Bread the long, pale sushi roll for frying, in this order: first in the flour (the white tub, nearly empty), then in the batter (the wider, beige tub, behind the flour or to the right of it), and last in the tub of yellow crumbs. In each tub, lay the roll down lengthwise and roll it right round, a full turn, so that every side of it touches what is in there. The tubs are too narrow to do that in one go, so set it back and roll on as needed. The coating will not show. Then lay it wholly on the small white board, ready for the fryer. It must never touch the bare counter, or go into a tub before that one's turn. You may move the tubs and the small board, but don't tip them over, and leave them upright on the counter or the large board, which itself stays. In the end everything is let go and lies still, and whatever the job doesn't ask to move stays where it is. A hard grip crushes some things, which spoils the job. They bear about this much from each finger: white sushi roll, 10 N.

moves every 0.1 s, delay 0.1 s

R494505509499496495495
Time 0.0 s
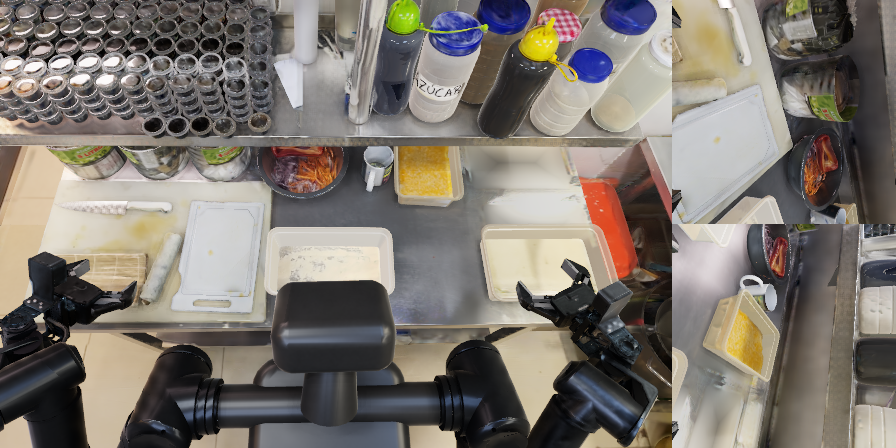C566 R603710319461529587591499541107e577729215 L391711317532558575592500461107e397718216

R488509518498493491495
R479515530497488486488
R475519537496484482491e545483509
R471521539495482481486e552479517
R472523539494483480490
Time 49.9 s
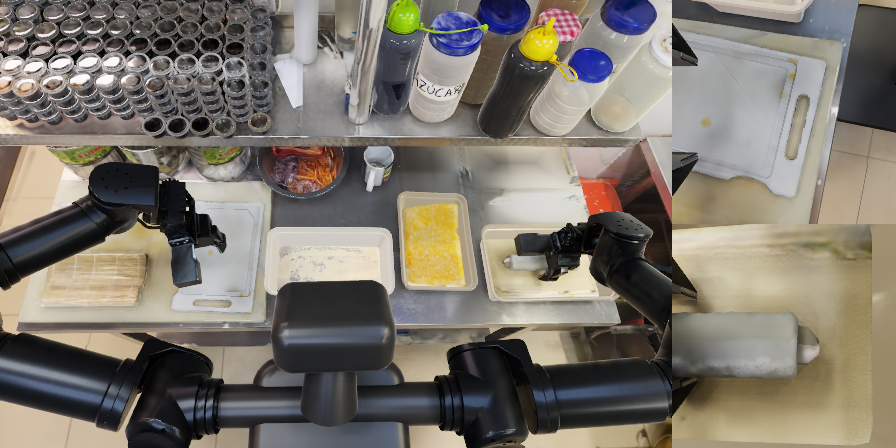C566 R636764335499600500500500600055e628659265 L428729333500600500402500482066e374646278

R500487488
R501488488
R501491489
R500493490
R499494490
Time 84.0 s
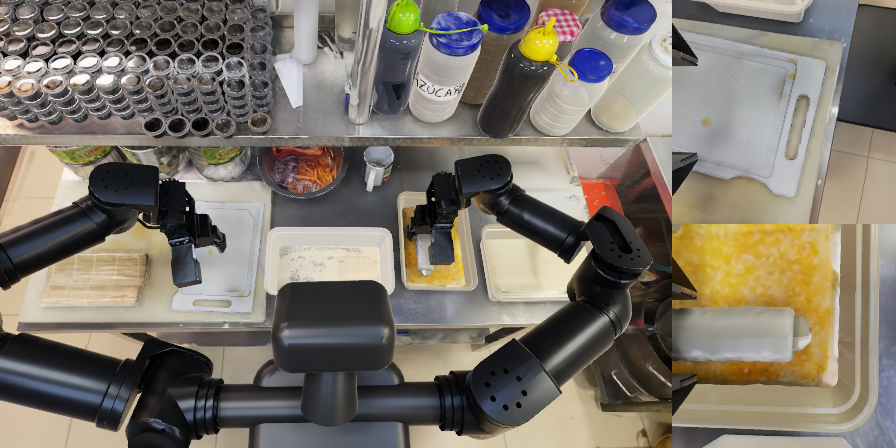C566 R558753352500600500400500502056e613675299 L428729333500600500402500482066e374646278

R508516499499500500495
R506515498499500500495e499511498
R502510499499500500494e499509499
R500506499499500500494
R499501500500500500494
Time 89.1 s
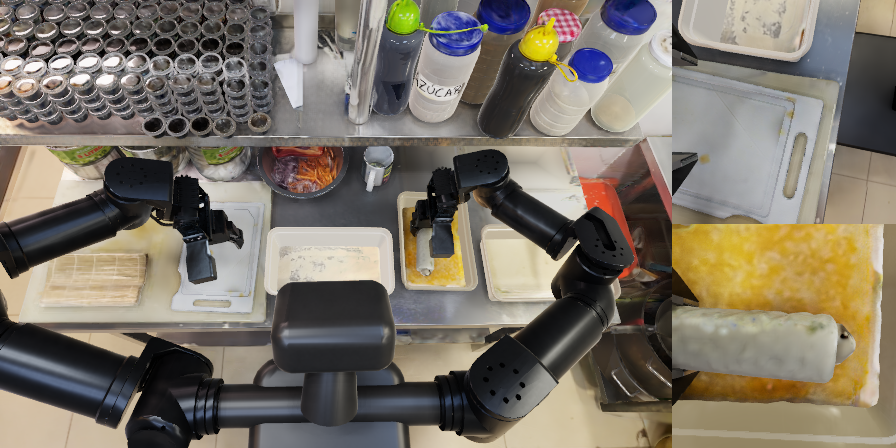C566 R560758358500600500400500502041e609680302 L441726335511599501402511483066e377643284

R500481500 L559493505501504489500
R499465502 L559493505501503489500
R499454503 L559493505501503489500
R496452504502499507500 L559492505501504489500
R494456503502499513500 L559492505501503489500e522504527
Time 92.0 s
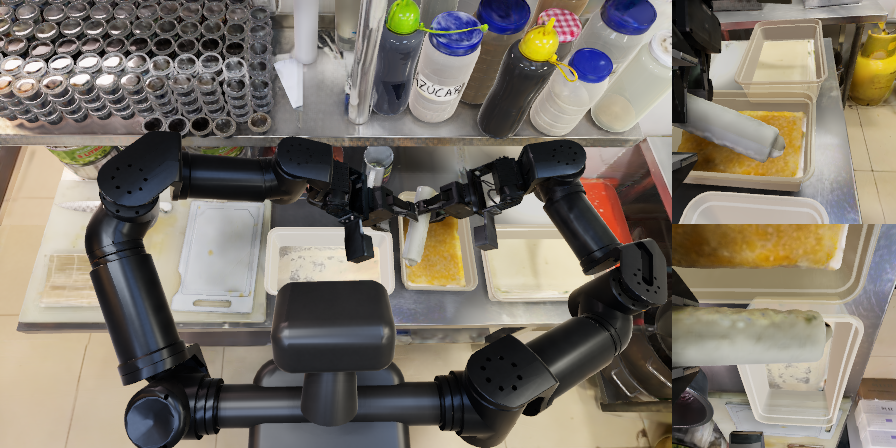C566 R549728355430571499429430499041e616681293 L539712344571571501429571501066e423648322

L506516504508509501500
L508520506511511501500
L509521507511511501500
L509521506511511501500e514515506
L512522505507507501495e514519506
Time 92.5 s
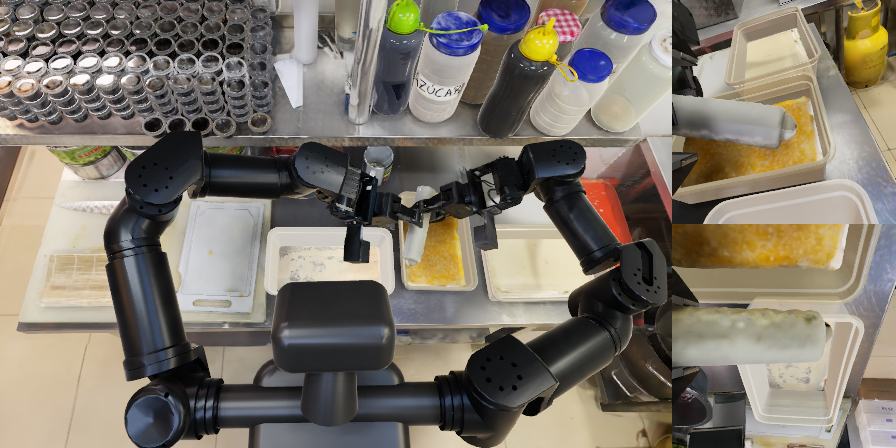C566 R549728355430571499429430499041e616681293 L544720347570571501432567528066e430651324

L517521501503504500495
L518519500501502500494
L516519500500500500494
L510514501500500500495e508519503
L505510500e503518502
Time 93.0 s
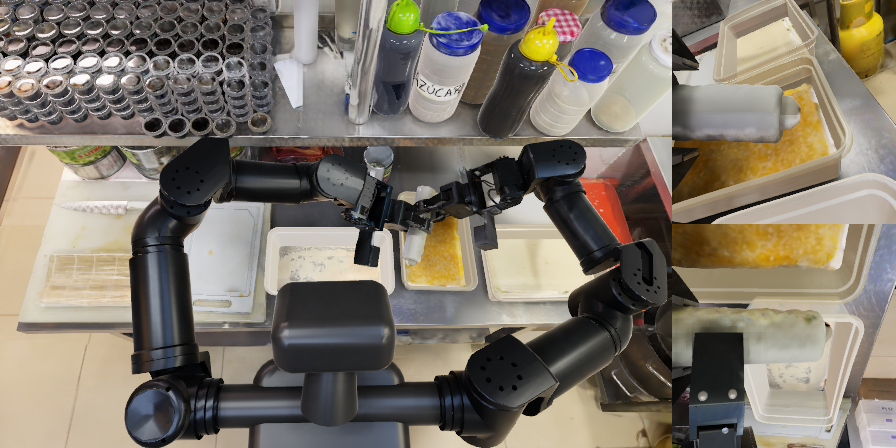C566 R549728355430571499429430499041e616681293 L552729348570571501433566536059e438658326

L503503500499499500494
L501501500499499500495
L501499500500500500494
L500500500500500500494
L500500500500500500494
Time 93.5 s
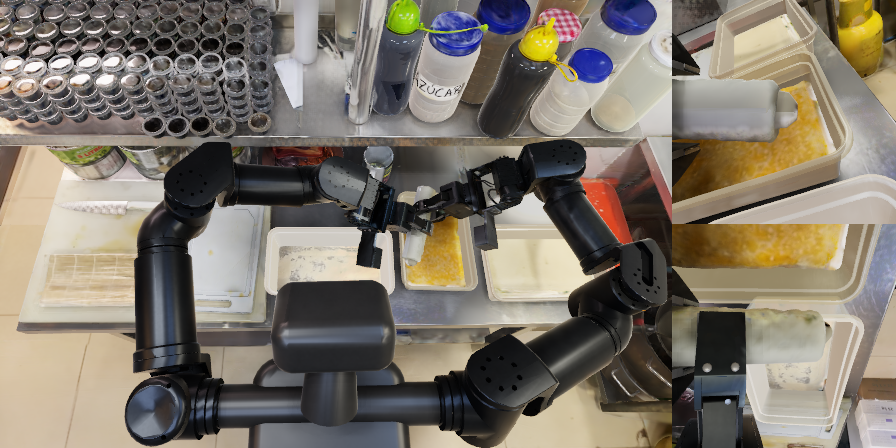C566 R549728355430571499429430499041e616681293 L553731348570571501433566535051e438662326

L500500500500500500494
L500500500500500500494
L500500500500500500494
L500500500500500500494
hold
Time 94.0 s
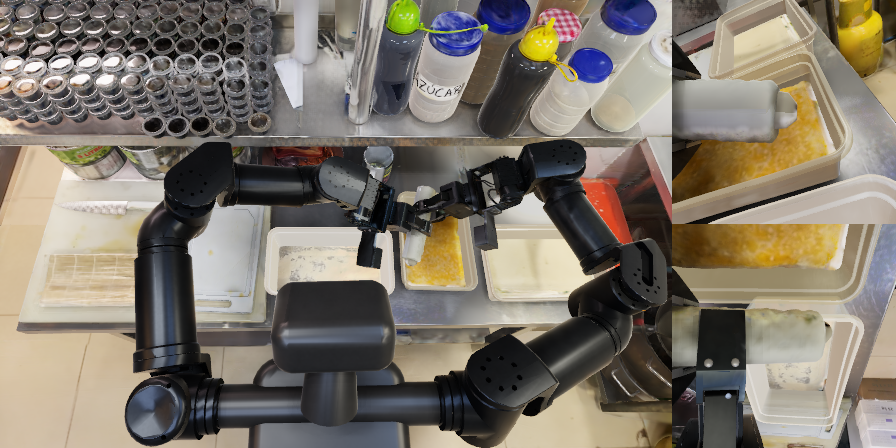C566 R549728355430571499429430499041e616681293 L553731348570571500433566535042e438662326

hold
hold
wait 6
L500500501500500500495
L500500501500500500495
L500500500500500500495
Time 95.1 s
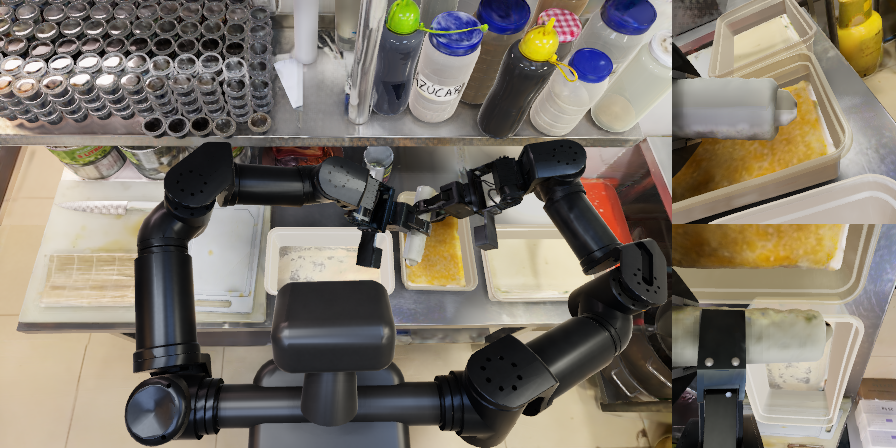C566 R549728355430571499429430499041e616681293 L553731348570571500433566535040e438662326

L500500500500500500507
hold
hold
hold
R500500499500500500514
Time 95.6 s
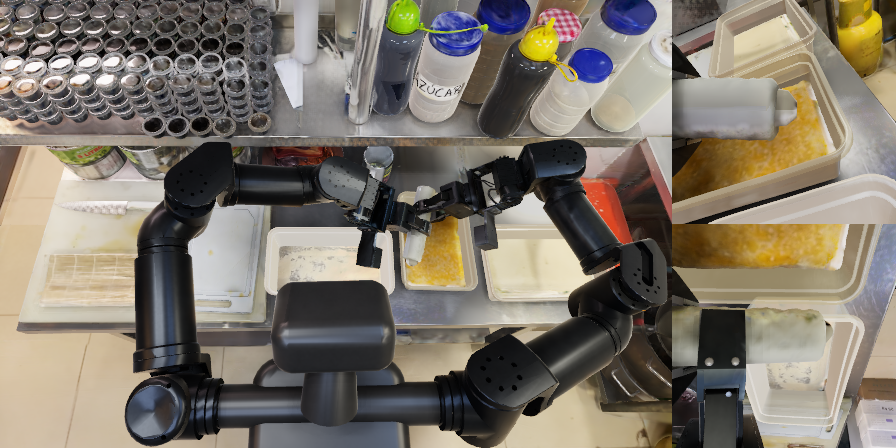C566 R549728355430571499429430499041e616681293 L553731348570571500433566535039e438662326

R500500499500500500514
R501501500500500500510
R502502500
R502502500
R502502500
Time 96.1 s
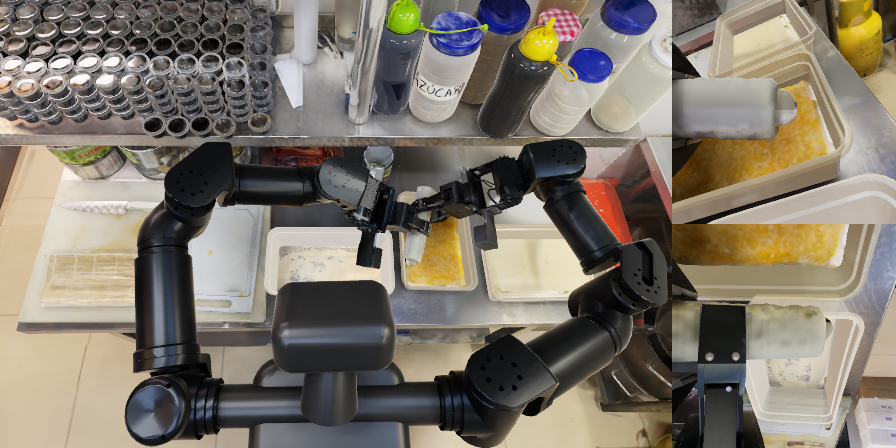C566 R549728355429571499429429499054e616681293 L553731348570571500433566535039e438662326

hold
hold
hold
R504496500
R508491501
R515484504
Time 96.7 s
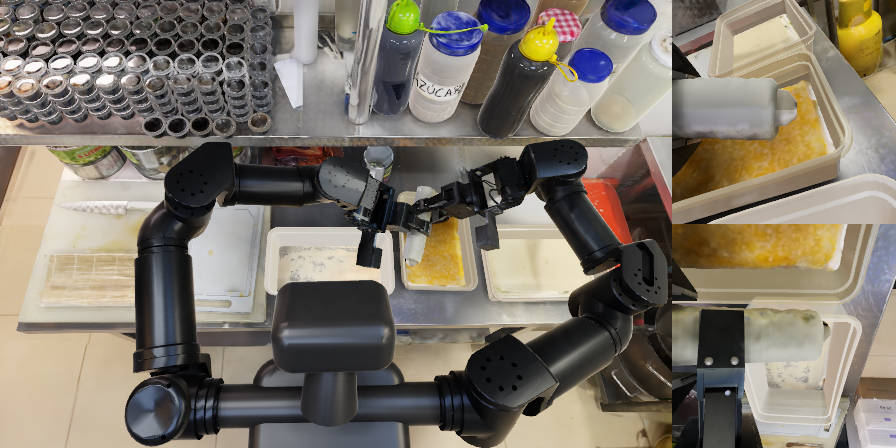C566 R550728355429571499429429499054e616680293 L553731348570571500433566535039e438662326

R519481505 Le496509500
R521478506 Le495511500
R521477506
R518480506
R515484505
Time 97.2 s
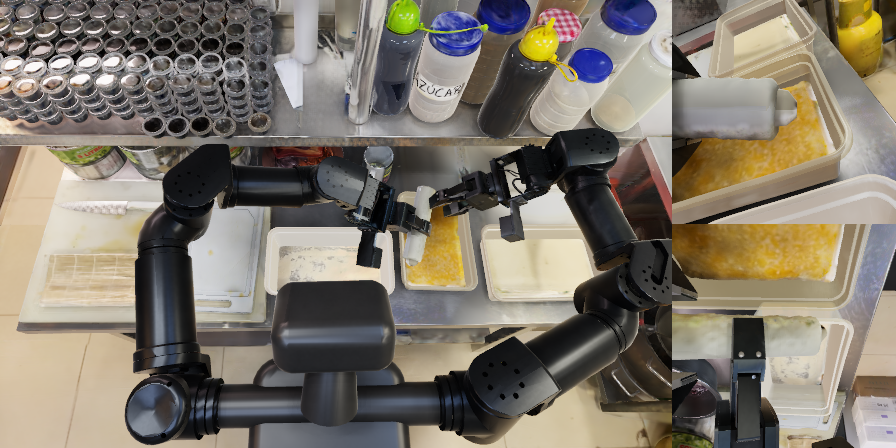C566 R560718356429571498429429499054e617676294 L553731348570571500433566535039e438664326

R507491503
R501496503 Le497508500
R499498501 Le497507500
hold
hold
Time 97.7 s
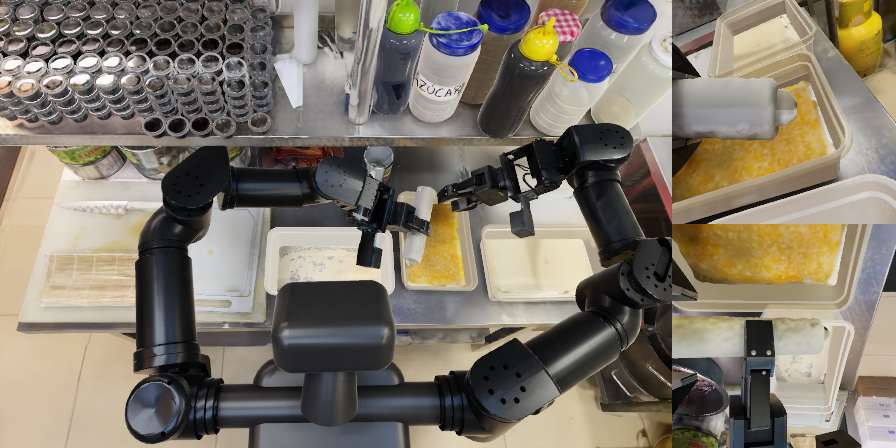C566 R563715357430571499429430499054e616674294 L553731348570571500433566535039e437666326

hold
hold
hold
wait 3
L486500499499498503500
L472500498498497505500
